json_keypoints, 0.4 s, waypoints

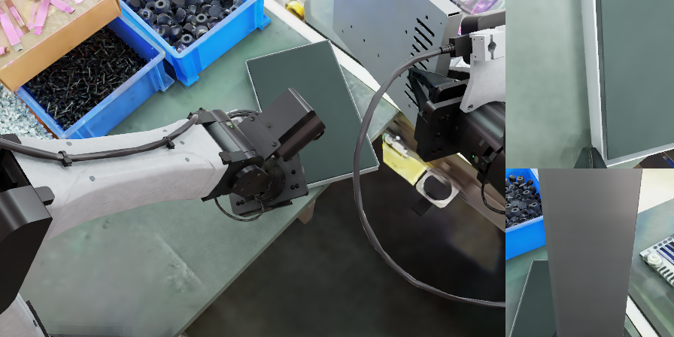R 288 -150 244, 85 34 -40, 33 -94 -9, 16. L 237 4 20, 16 -24 -96, 20 -94 27, 0. Camera -4 -1 697, 38 6 -92, 2 -100 -6
{"right": {"points": [186.0, -190.6, 291.3, 282.4, -132.9, 245.2, 294.3, -166.9, 241.8]}, "left": {"points": [218.3, 32.8, 134.4, 238.9, -5.7, 22.2, 234.9, 13.1, 16.8]}}

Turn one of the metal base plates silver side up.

{"right": {"points": [186.0, -191.1, 291.9, 284.9, -141.3, 244.5, 291.5, -160.1, 242.8]}, "left": {"points": [217.3, -21.0, 130.3, 243.1, -54.2, 17.4, 236.7, -36.0, 12.4]}}
